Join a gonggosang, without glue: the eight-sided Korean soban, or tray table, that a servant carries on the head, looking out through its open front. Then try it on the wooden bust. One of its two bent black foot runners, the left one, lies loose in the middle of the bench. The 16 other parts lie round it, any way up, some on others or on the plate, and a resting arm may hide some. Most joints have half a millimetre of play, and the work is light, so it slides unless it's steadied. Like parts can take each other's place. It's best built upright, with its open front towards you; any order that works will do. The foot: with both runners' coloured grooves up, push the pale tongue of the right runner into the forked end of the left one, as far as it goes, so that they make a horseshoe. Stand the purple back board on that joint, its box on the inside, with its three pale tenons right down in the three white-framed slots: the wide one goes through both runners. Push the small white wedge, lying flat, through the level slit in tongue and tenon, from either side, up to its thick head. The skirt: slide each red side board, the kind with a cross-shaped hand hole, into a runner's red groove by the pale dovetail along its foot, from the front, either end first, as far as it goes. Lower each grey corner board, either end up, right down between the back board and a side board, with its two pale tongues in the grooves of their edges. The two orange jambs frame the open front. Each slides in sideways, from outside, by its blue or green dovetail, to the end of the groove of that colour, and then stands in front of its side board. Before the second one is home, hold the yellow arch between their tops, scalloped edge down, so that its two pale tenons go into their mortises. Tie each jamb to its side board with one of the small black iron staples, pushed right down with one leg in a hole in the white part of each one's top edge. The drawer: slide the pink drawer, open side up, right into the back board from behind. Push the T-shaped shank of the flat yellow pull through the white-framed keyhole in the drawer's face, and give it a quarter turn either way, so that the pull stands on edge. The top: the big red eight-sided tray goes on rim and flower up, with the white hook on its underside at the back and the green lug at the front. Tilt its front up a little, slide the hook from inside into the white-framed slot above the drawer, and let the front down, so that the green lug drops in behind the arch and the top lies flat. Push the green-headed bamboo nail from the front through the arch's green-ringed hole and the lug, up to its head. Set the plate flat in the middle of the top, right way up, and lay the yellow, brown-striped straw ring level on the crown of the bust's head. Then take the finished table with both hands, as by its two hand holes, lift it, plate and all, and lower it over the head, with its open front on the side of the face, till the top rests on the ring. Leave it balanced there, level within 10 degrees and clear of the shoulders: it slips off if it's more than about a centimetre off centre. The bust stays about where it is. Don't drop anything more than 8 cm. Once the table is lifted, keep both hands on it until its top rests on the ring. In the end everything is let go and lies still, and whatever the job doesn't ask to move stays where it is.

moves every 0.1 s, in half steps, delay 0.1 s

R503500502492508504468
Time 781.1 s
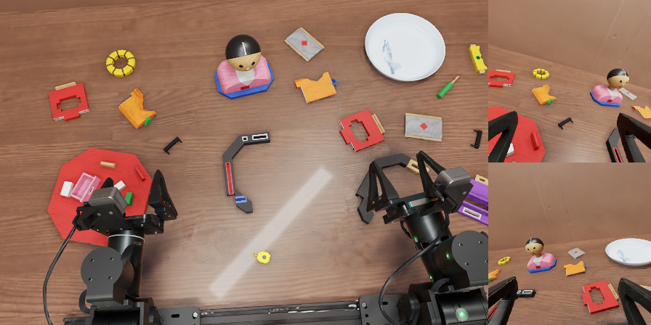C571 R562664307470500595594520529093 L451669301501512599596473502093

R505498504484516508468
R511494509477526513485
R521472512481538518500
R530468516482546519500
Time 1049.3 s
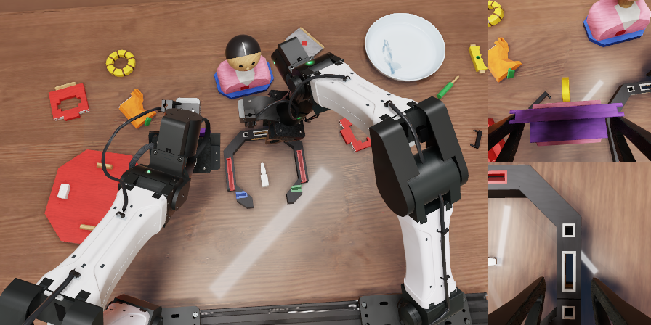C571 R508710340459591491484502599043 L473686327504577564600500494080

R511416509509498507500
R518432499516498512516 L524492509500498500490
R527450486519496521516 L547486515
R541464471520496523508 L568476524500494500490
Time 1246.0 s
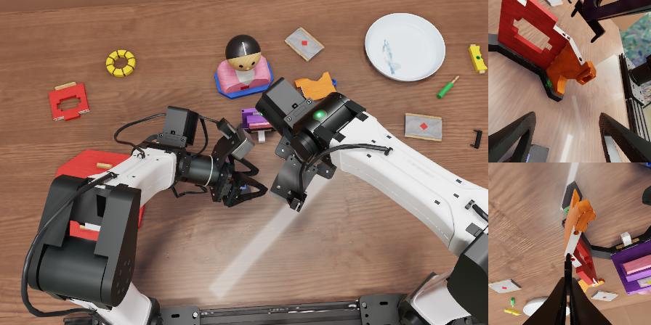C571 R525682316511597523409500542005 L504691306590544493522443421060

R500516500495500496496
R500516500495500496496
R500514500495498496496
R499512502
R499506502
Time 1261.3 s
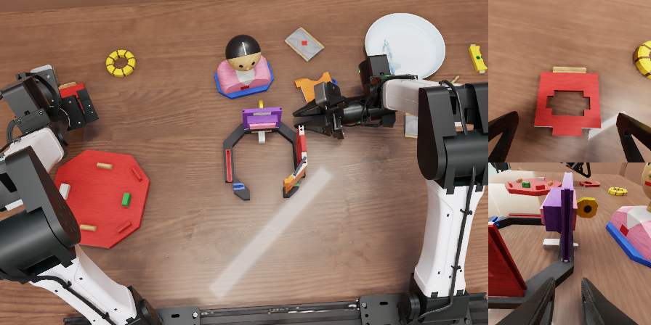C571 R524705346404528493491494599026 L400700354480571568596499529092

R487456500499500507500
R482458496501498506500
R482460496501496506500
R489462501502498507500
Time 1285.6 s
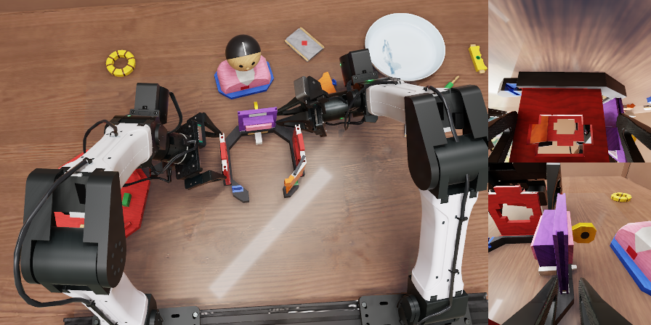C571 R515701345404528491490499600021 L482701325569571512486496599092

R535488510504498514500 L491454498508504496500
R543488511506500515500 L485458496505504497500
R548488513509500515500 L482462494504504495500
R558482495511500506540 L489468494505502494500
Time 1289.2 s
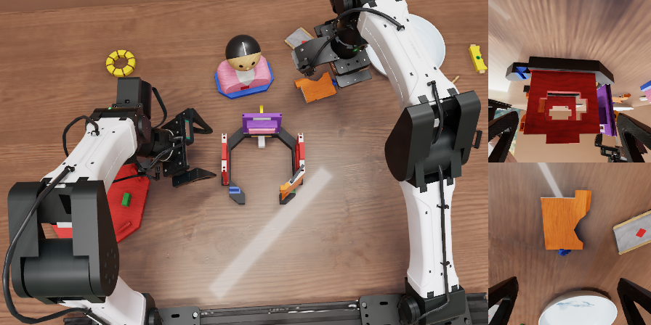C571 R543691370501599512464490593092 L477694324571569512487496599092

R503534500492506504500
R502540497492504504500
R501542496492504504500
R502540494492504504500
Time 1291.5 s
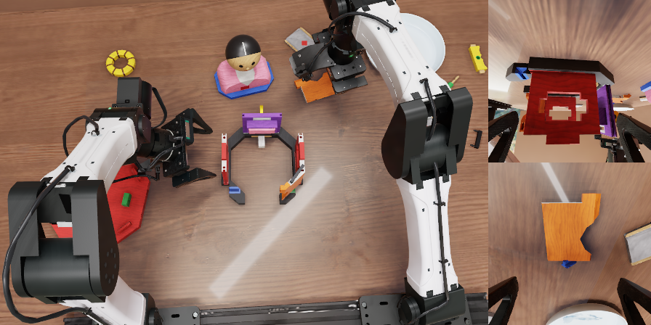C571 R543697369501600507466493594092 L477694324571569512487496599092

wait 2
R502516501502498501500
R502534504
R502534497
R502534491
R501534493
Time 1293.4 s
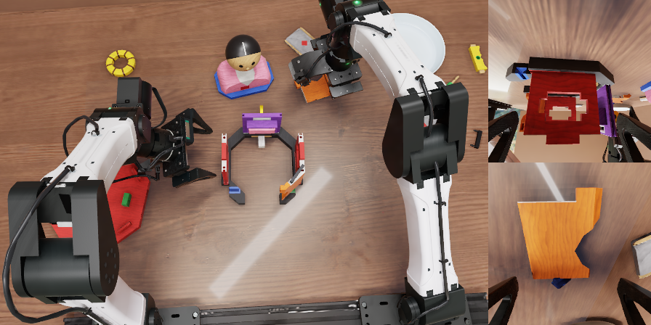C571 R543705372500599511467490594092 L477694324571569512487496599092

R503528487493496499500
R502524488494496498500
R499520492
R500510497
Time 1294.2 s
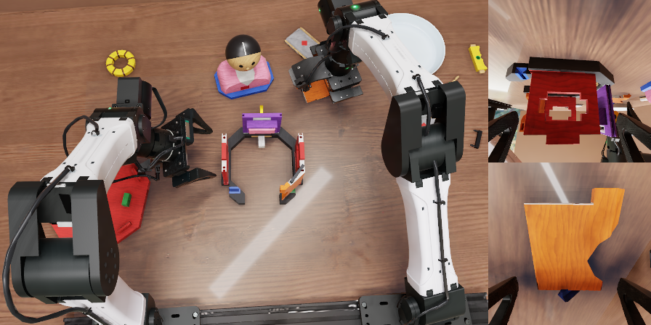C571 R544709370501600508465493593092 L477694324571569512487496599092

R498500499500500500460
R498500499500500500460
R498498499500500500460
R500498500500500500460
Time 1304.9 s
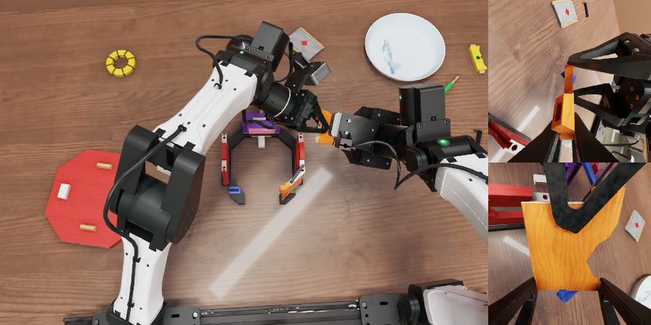C571 R546686329454577544515458589058 L535678329579556477542422455009

R500502500500500500522
hold
hold
hold
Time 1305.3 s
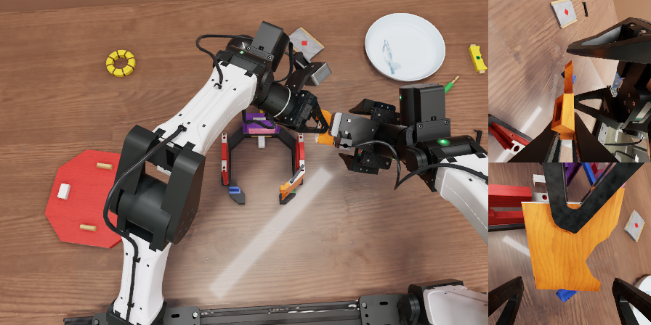C571 R546686330454577544515458589083 L535678329579557477541423452009

R502486504501498498500
R504466508507496498500
R508456503507496498500
R512442504510496500500
R516432502512498502500
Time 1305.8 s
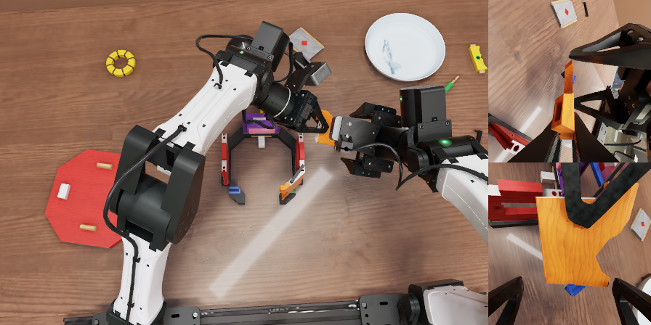C571 R547686327455579542513460591083 L535678329579557477542422453009

R516428500512498502500
R521430499506494499500 L484474498507504501491
R527434501500490497500 L467450497514510501491
R532436505497486498500 L458424502527516501491
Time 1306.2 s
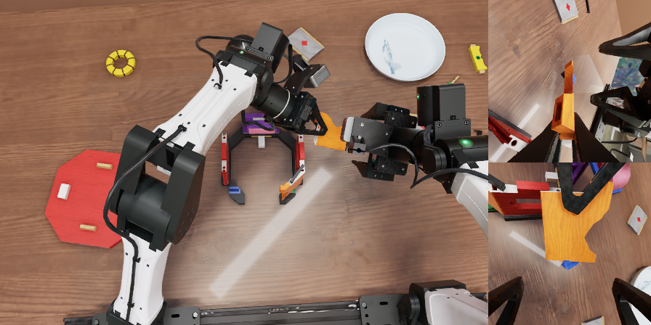C571 R552680324456581539513462592083 L534678327577558474544421456009

R520448511503486500500 L470424515535514495491
R524444511499480502500 L457432506538520497491
R532438502489476504500 L442450487532526505491
R535428510492472504500 L435460482532528508491
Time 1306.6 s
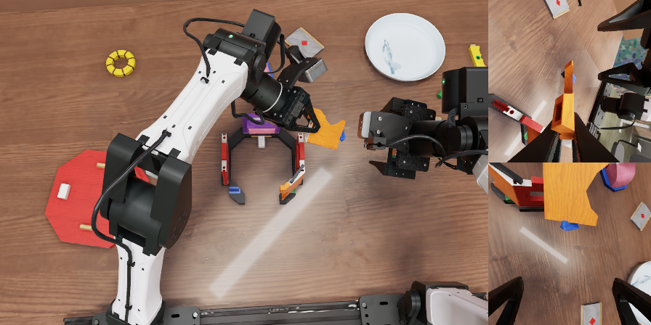C571 R556674322456584532508468594083 L529669325575560473541425448009

R527430521495468509500 L432460486539532505491
R519436525493466512500 L427460480541536507491
R514448527494470513500 L436466485538534507491
R496462537495470516460 L432480482537534509491
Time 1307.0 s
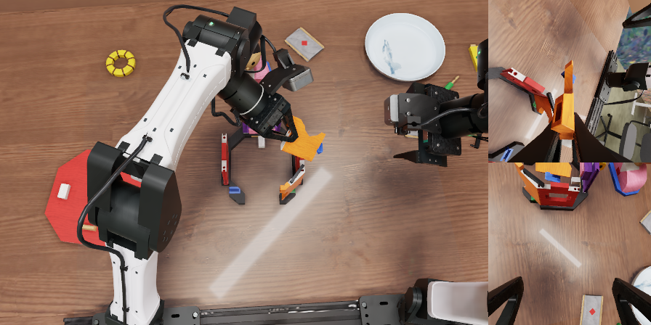C571 R563664322449585513497483599083 L518664318566568467537433436009

R482472542492470519460 L429492474531536512491
R475480544492474519460 L428500471526534513491
R461496553493480525474 L433506478527532511491
R447508560490486528485 L436512485530532511491
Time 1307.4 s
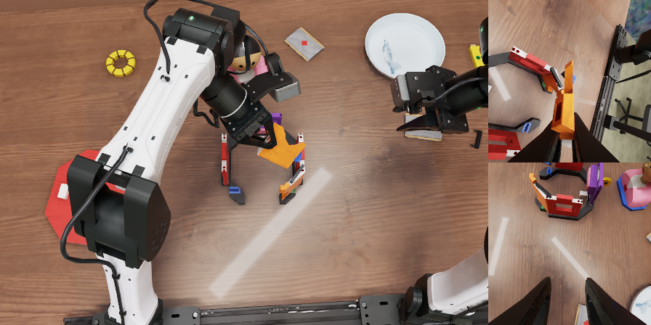C571 R562662327442581499486491599027 L508661313557575467529444423009

R440514560489490530500 L442512487527530511491
R435522556492496529500 L440512486526530513491
R434522555495500529500 L441512481523530513491
R428524558498500529500 L438514481522530515491
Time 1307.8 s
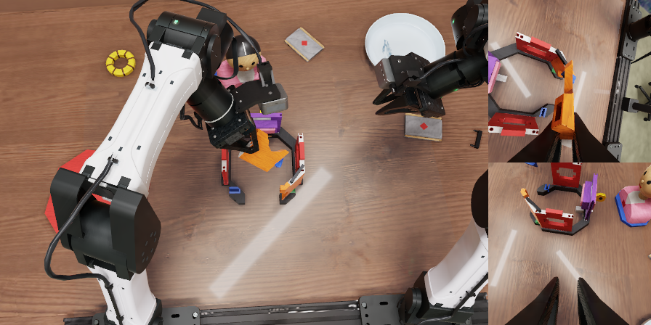C571 R555667335433573490481495598019 L501661311549582470520456412009

R443516546496502525500 L451512484516524512491
R444526535491506524500 L449514480513524513491
R442534528489508524500 L446518475512524514491
R433550521482508526500 L438518471512526517491
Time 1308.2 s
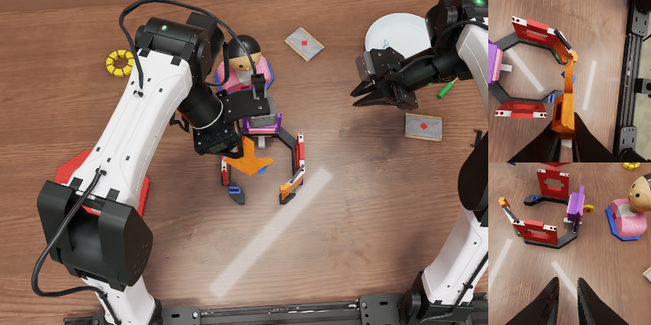C571 R548672341427567490480493598019 L496662309542587473513464407009

R442552505476508524500 L447514476512522514491
R441554504477508525500 L446518472510526516491
R437552509482510529500 L443522465509528517491
R429558510479510532500 L436524462508532519491
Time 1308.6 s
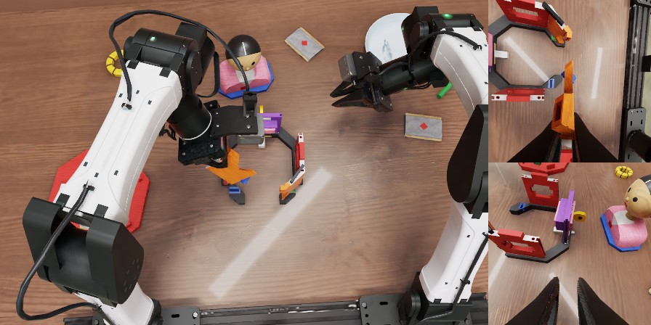C571 R539681346419559492483491598019 L488664304532591474504471404009

R446542498477508525500 L451518474506524515491
R447544489476508527500 L459520480509526515491
R446548488482510532500 L464526481510528516491
R439558480479510537500 L465530480513532516491
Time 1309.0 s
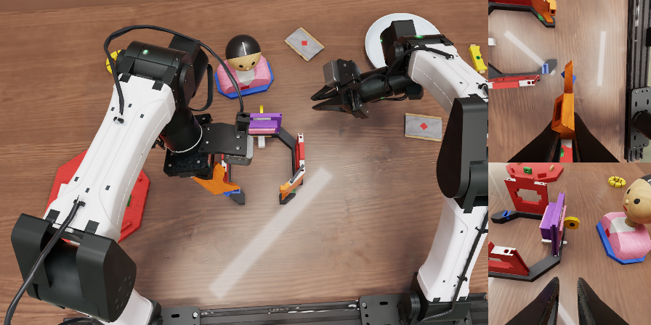C571 R531689348413549495487488598019 L482666299522594474494475403009

R444556461473508537500 L461536485519538518491
R452552451471506536500 L457542484521544522491
R470538454467506525500 L458546485523548526491
R484526459464504513500 L460550489524550527491
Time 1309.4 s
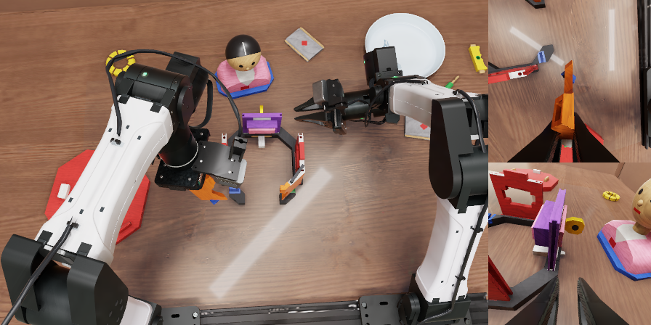C571 R524698346406535499492482598019 L478670297513597481482483403009

R491514475469502506500 L469550494523550529491
R493508487481500505500 L477552497523550529491
R492506491486500504500 L489550504523548529491
R492506491486500504500 L497550508522546530491
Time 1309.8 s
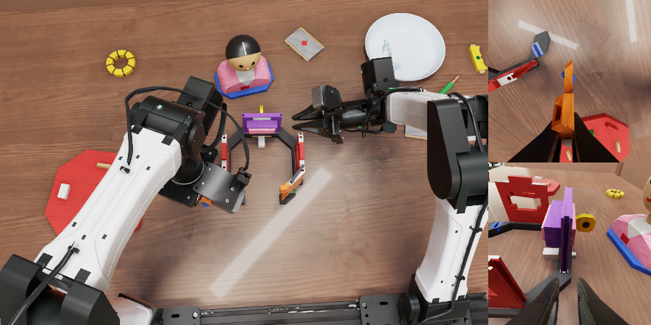C571 R523701342405532498495492600019 L475678296499600496458496409009

R493506489488500506500 L504552511518544529491
R493506489489498504500 L507552511513538528491
R495508491490498503500 L505548509509532527491
R497506495493498502500 L496540505503520522491
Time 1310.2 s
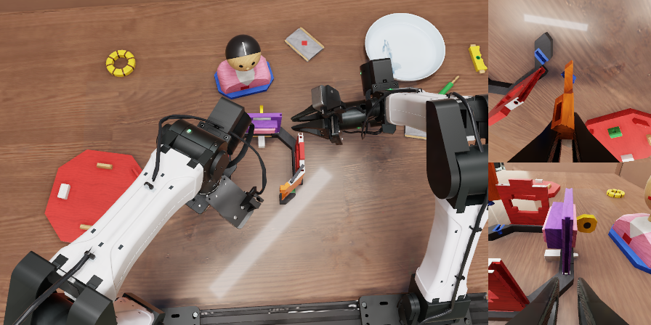C571 R523701341405531497495495600019 L479685298490599510439502420009

L495536506501516521491
R499496504 L498532509503516518491
R499496504 L504534508505516517491
R499496507 L498532503502512517491
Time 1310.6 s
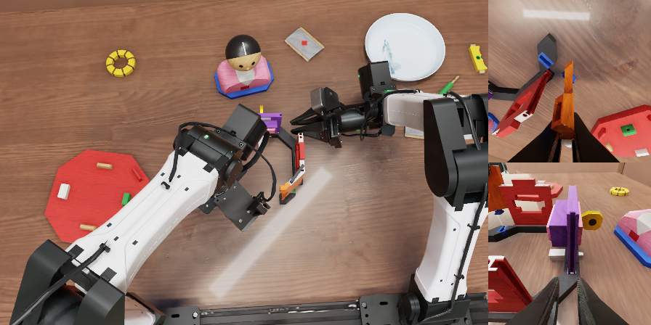C571 R522702340405530496495498600019 L481687299486598515433502426009

R499496507 L496528502499508514491
R499496507 L496524505500504510491
R501496506 L501520508501502508491
R499498504 L503518510502500507491
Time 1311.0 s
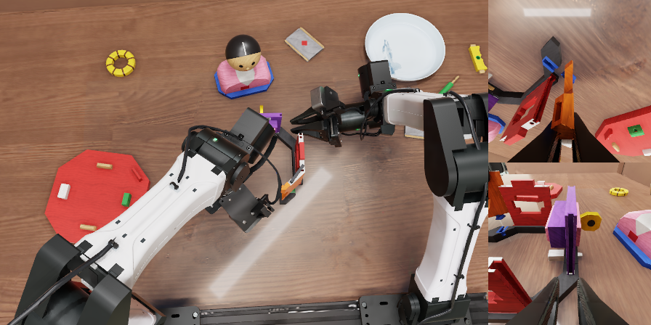C571 R522702341405530496495498600019 L483689300485597517431502428009

L501518508501500508491
L498514509502498507491
L497512508501498506491
L497512508501498506491
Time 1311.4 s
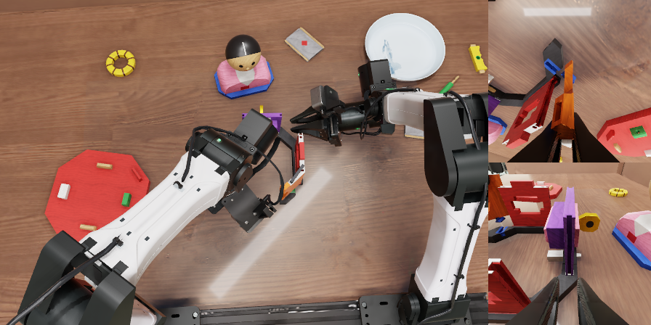C571 R522701341405530496495498600019 L483689300485597518430502428009

L497512508501500506491
L497512508501500506491
L498508506
L498506503
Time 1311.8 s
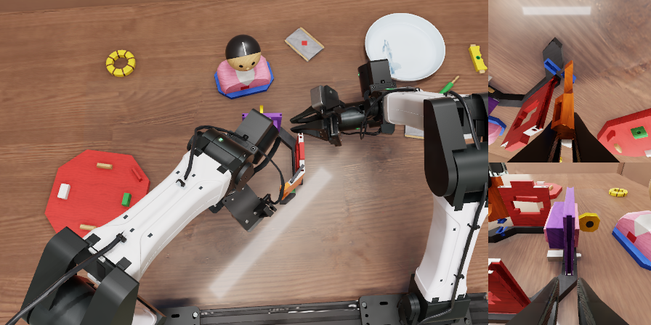C571 R522701341405530496495498600019 L483690301483597517430501428009

hold
hold
hold
hold
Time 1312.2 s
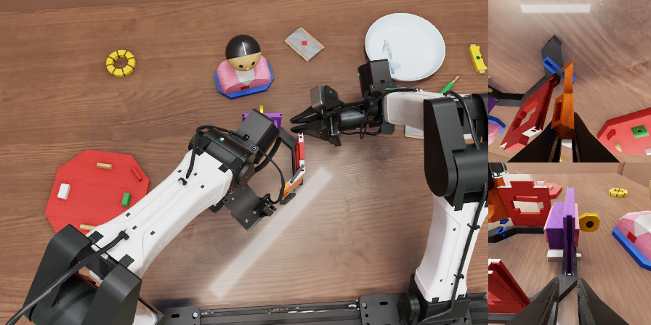C571 R522701341405530496495498600019 L483691301482597518430501428009

R494504501 L500502503
R487506500502502501500 L501504506499500502491
R482510496 L501506508
R483516486487502500500 L501504511500498503491
R492520478481504498500 L503498510
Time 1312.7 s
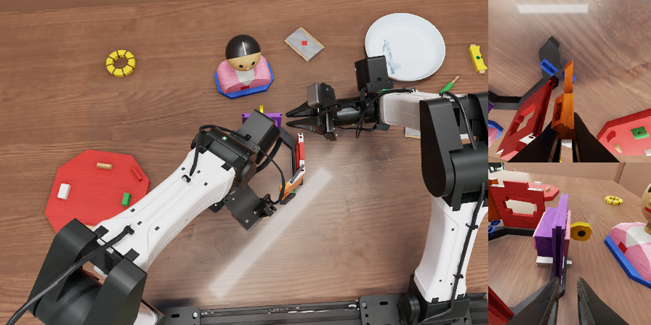C571 R519700344404528497494489599019 L483692301481597517430499428009

R492522478482504496500 L503496512
R492524478482504496500 L504496514
R493522479485502496500 L504496514503500500491
R493524479485502496500 L504494511
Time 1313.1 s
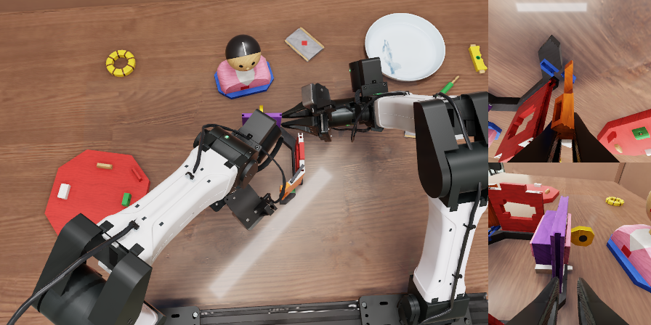C571 R517700344404527497494490599019 L483693302480597516431498428009

R493524479485502496500 L504492511
R492524478485502496500 L504492508
R493526477485502496500 L502494507
R496526476487502494500 L502494507
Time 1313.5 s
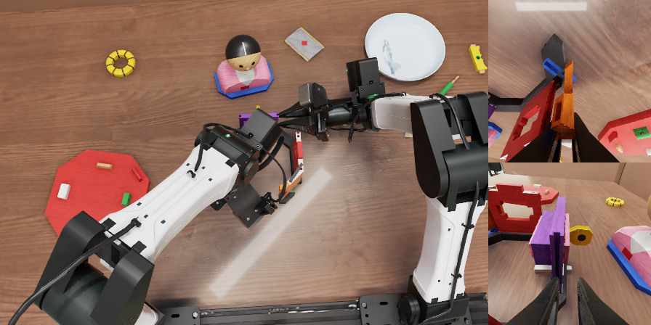C571 R516701344404527497495490599019 L483693302479596517431498428009

R499526476487502494500 L502494507
R500524477487502494500 L502494507
R500524477487502494500 L502494507
R500522477488500496500 L502494504
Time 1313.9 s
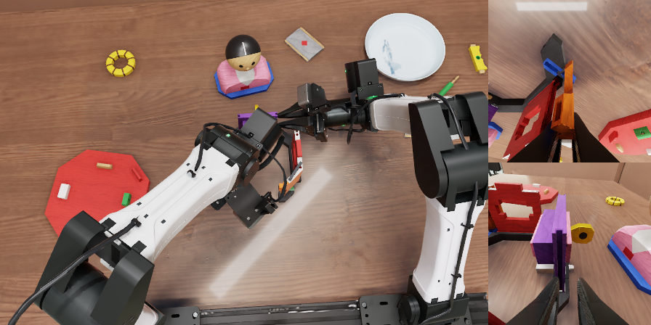C571 R515701344404527498495491599019 L483693303480596517431498428009

R500522477488500496494 L500496503
R502516484490502497494
R506510492494502498500
R505508494494502498500
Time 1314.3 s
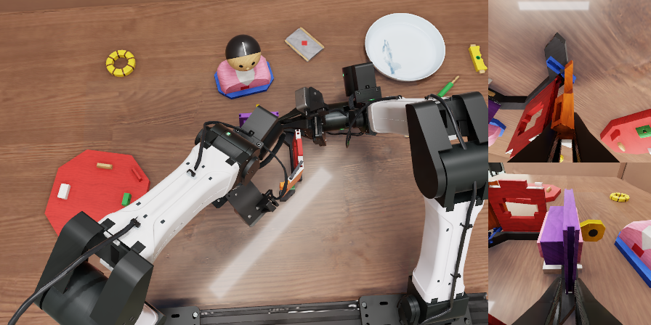C571 R515703342404528496495495600014 L484692303480596518431499428009

R505504497 L498502496
R504504498 L498502496
R503502500 L498502496
L498502496
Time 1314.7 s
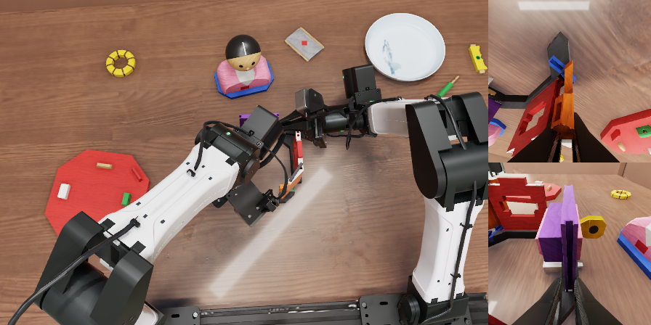C571 R515704341404529496495496600013 L484692303480596518431499428009

L498502496
L498502496
L500502497
R500500500500500500495 L498502496
R500500500500500500495 L498502496
L498502496
L497502498
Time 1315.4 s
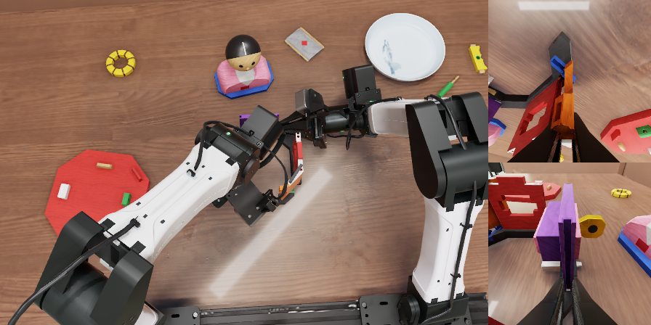C571 R515704341404529496495497600009 L484692303480596518431499428009

L497502498
hold
R500498500500500500491 L500502497
R500498500500500500491
R500498500502500501492
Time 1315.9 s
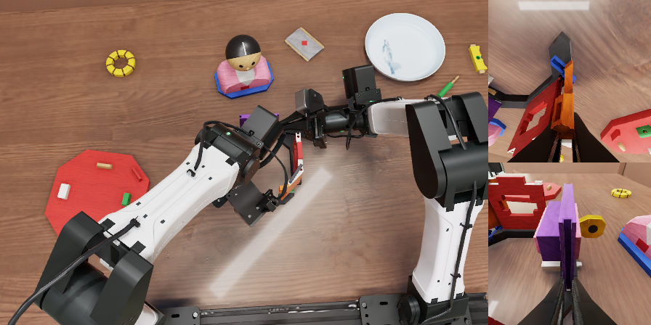C571 R515704341404529496495497600009 L484692303480596518431499428009

hold
hold
hold
hold
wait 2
